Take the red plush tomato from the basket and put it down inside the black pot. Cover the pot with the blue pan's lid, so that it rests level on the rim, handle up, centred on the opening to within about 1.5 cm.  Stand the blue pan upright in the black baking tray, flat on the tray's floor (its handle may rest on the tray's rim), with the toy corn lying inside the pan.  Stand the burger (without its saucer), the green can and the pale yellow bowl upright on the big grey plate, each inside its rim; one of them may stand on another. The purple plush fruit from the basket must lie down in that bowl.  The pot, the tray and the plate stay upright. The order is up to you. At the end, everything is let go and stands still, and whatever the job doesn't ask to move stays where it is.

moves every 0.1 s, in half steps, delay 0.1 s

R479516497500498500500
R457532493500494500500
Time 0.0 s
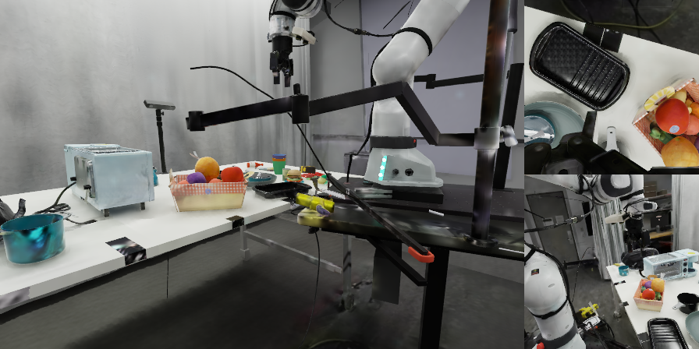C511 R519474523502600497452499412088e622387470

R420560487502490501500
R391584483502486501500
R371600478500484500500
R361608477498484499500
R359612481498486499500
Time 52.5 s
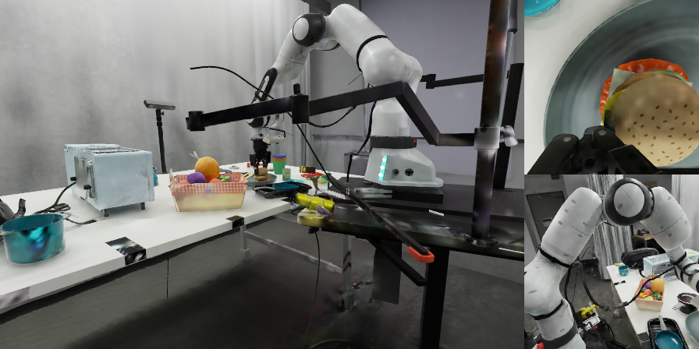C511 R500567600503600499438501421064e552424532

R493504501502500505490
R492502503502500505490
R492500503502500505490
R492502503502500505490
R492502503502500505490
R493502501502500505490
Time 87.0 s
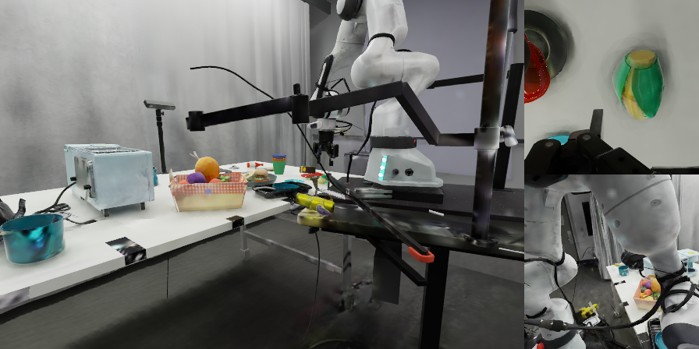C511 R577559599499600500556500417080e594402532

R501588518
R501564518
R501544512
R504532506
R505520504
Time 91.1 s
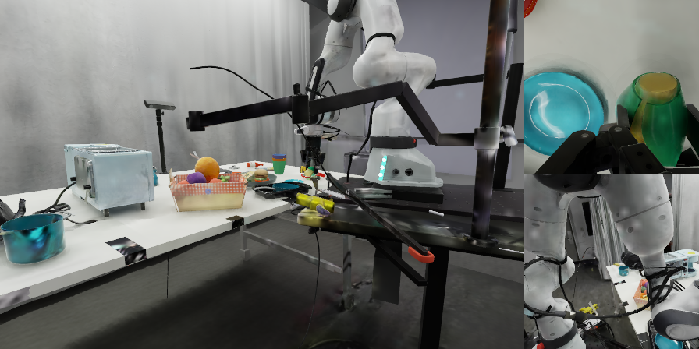C511 R557562585499600500558501419046e584403530

R385468376500498500490
R388468384
R391470388
R412472409
R430474428
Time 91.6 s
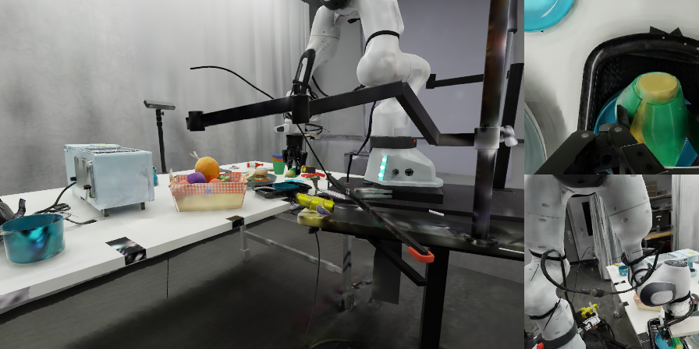C511 R534559562500600499560499420046e574398520

R463480461
R487484485
R503488499
R507488503
R507488503
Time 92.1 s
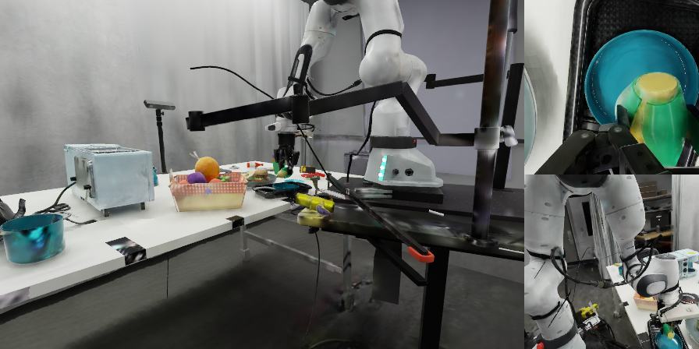C511 R526558555499600500559500420046e571397516

R507490503
R507492503
R505494503
R504498500
hold
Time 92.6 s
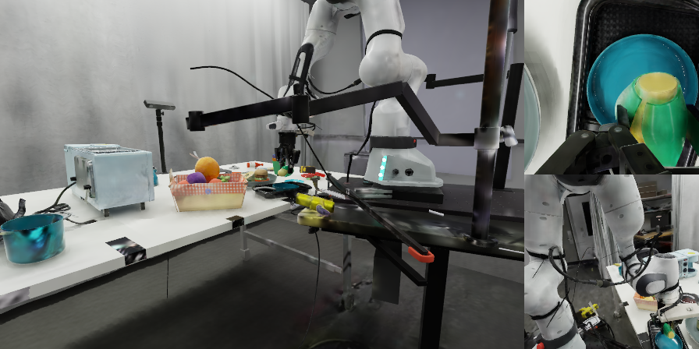C511 R527556555499600501559501419046e572396515

hold
hold
hold
hold
hold
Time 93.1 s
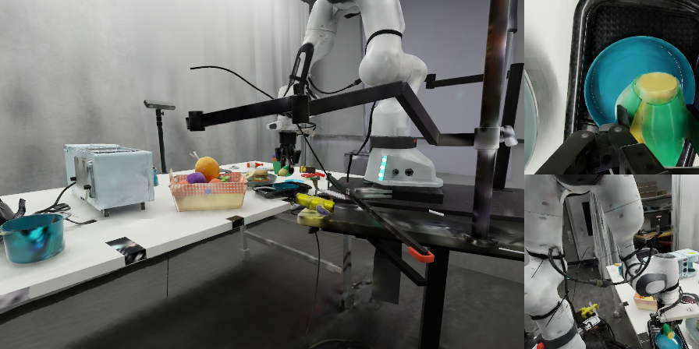C511 R527556555500600500559500419046e572397515

R496500500
R495528506
R494556513
R493578515
R492592516
R490590513
R488580512
R490562507
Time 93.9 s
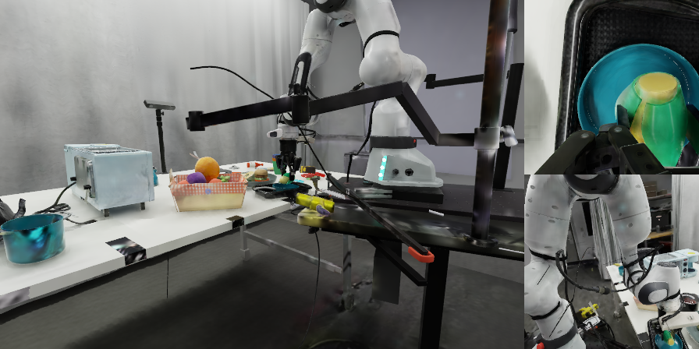C511 R528565555501600499560499420046e568402521

R493548506
R495534506
R495524506
R494518508
R491516509
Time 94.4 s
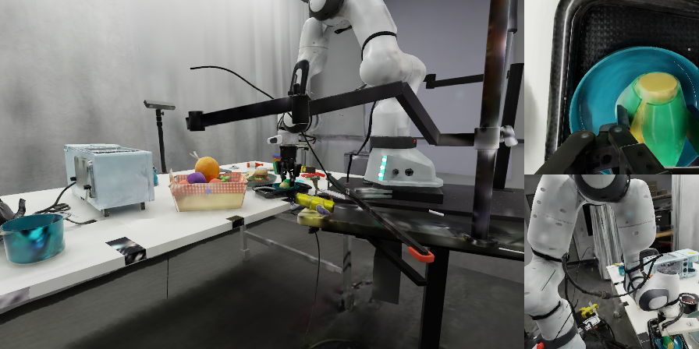C511 R529571555501600498560498420046e565406524

R491516509
R491516509
R495516506
R496512505
R498508504
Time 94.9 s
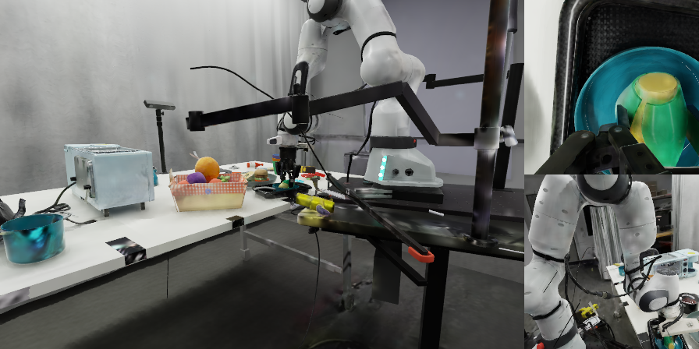C511 R528572555500600500559500420046e563407524

hold
hold
hold
hold
hold
R501500498498498499520
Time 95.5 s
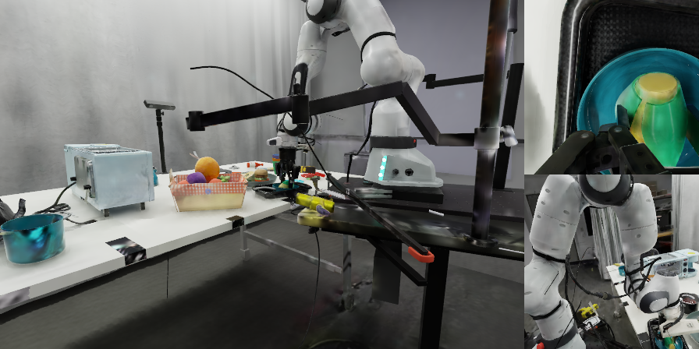C511 R528573556500600500559500419046e562408525

R501500498498498499520
R501500498498498499520
R501498498498500499514
R501498498498500499505
hold
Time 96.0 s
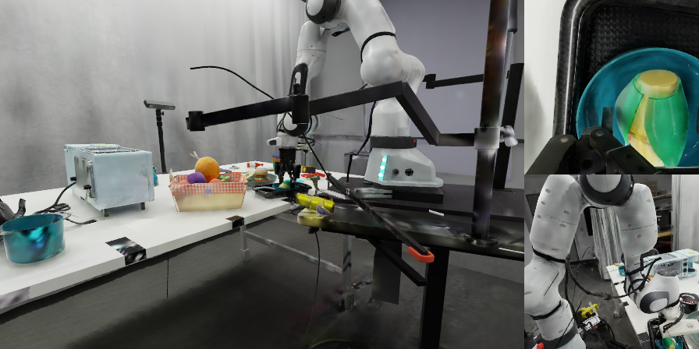C511 R528573556500600500559500420066e562408525

hold
hold
hold
hold
hold
hold
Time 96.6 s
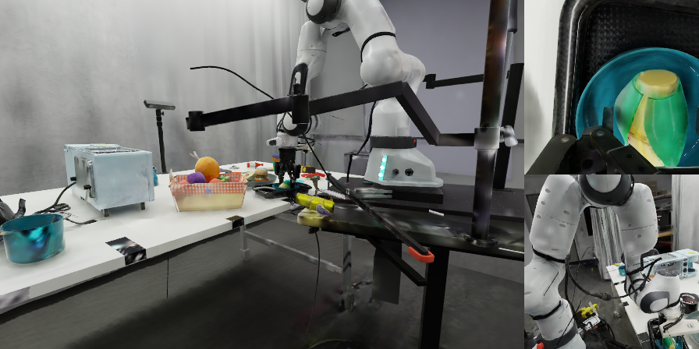C511 R528573556500600499559499419066e563408525

R500466500
R502432501
R483386490503498499500
R466348478
R431346448505494498500
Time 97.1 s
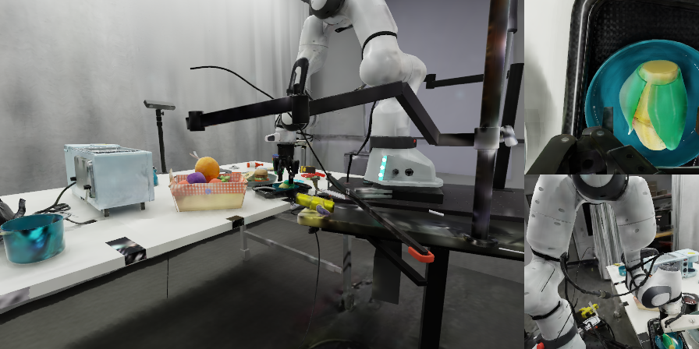C511 R525566556500600499560499420066e566404522

R404358422506496496500
R383386401507496494507
R367410392505496494507
R356424396505496494509
R352432405505496494500
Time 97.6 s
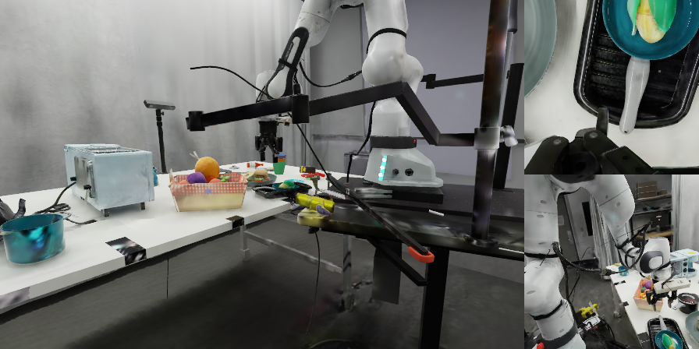C511 R505543543503600502565500424073e571393504

R351436413507496494505
R349438417507496494500
R347442416507496494505
R342448413505496494500
R338458412505496494506
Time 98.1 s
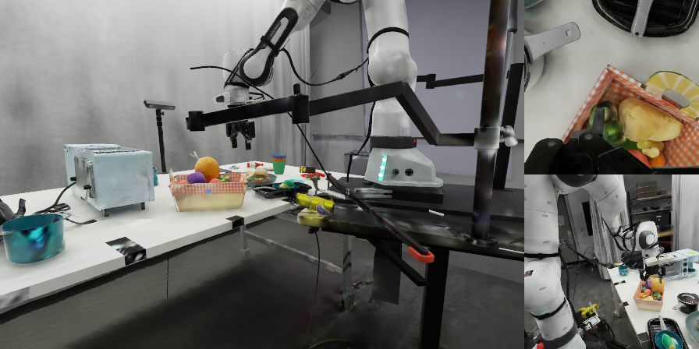C511 R479529526507600507568501427079e566393498

R333468409506494492500
R332502411506494492505
R332532411504494491500
R357562427503496493500
R383582444503498495500
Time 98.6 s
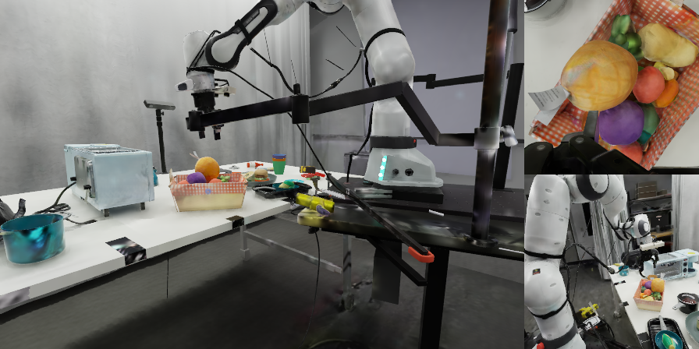C511 R452521510510599511572501431086e553401496

R423570466
R452550484
R472528494
R483512494
R486506491
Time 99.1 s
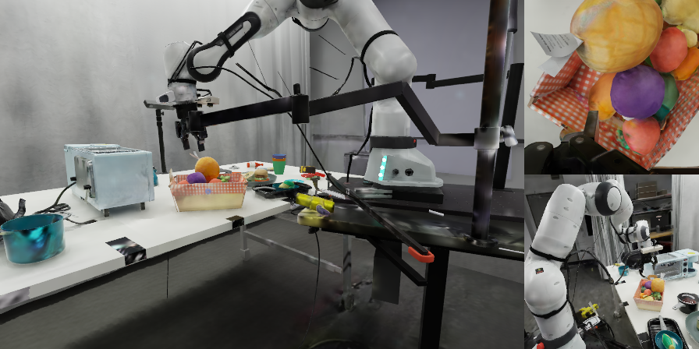C511 R441530505512599511573499431086e541411497

R492508490
R496510489
R498510495
R500506500
R500502504
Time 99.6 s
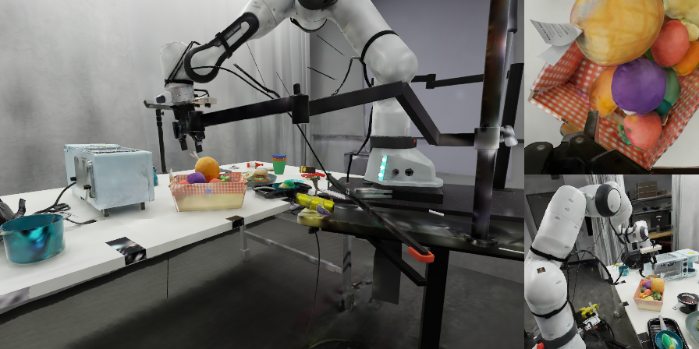C511 R440531504512598513573500431086e540413496

R500500504
hold
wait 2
R496526498498496499500
R492554498498494499500
R496586500500492500500
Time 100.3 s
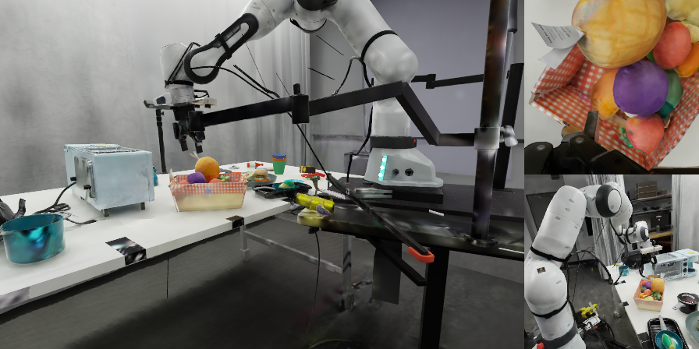C511 R440532504513598513573500431086e539414496

R495610502499492502500
R497606503499494502500
R497592505
R496566505
R492544503
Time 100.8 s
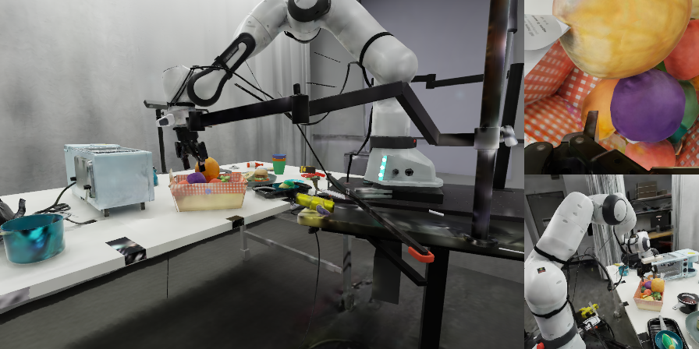C511 R442549505514598513575498434086e534421498

R496526500
R500518500
R501512498
R501508498
R501506498
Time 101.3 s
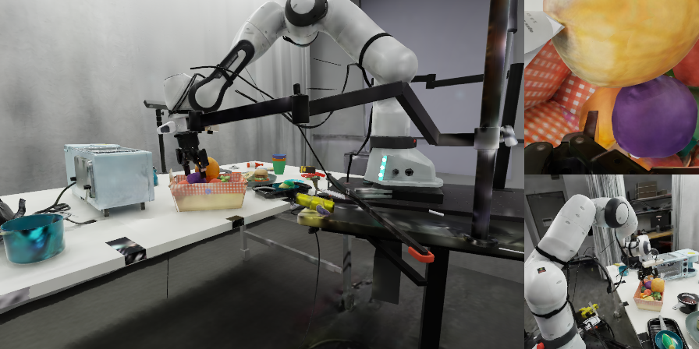C511 R442554506514598513575498434086e533423499

R501504498
R501504498
R502504496
R503502497
R503500499
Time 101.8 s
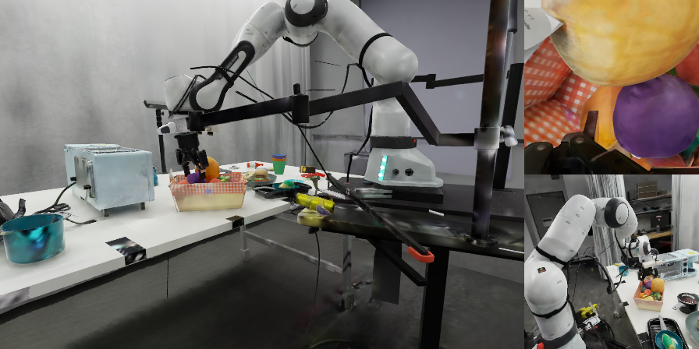C511 R442554505512598513575499434086e532423498

R502496501
R502494501
R502494501
R502494501
R502494501
R502494501500500500460
R504496500500500500460
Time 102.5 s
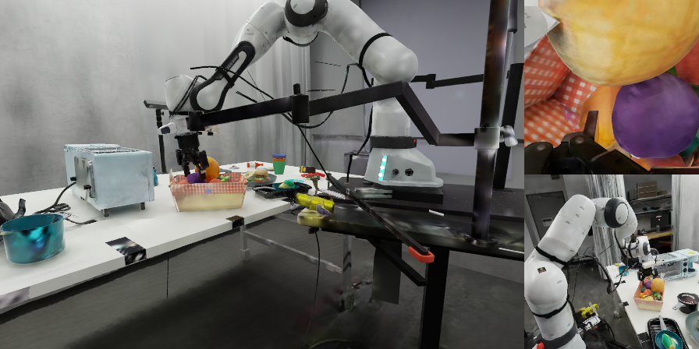C511 R441555505512598513575500434085e532423498

R504498500500500500460
R504500500500500500460
R502500501500500500460
R500502500500500500460
R498502499500500500460
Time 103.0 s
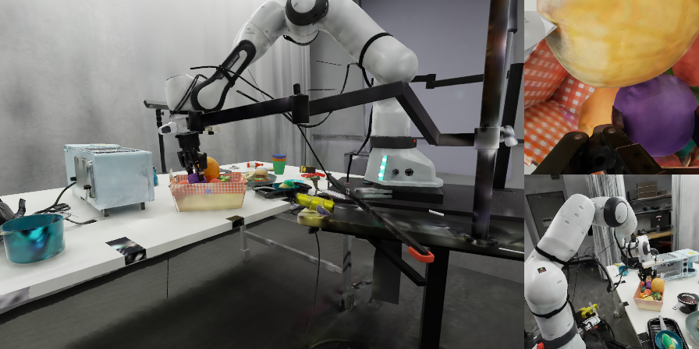C511 R442554505512598513575500434053e533422498

R498502499499500502460
R498502499499500502460
hold
hold
hold
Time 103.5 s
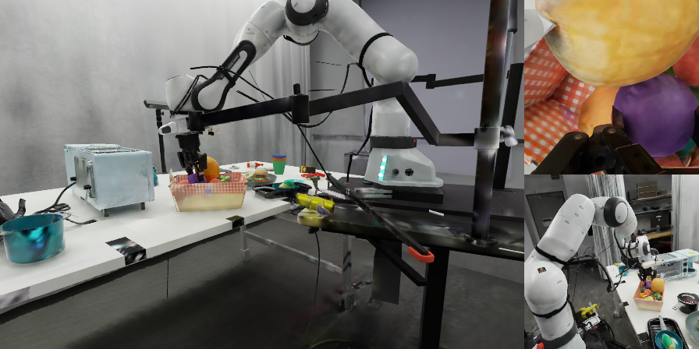C511 R442554505511598513575500434053e533422498

hold
R499470502
R499440502
R502392501
R507354499
R515326496496500494490
R520314494494498493490
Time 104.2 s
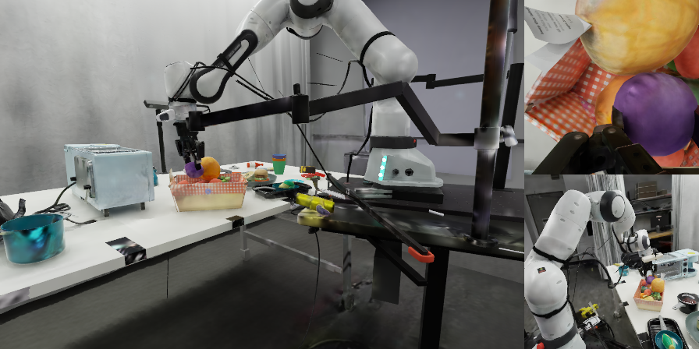C511 R440541507509598516575504433053e537416497

R535338529492508494490
R548368564488520497490
R561432606487532499490
R571484632485540500490
R574528640486542502490
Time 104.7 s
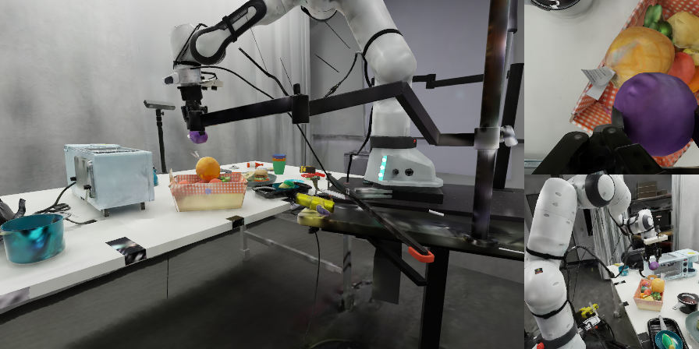C511 R444514519510599514566504425053e548405498

R569552638485544504490
R560560632488544508490
R553558628488546508490
R547558627489546510490
R540562629489546510490
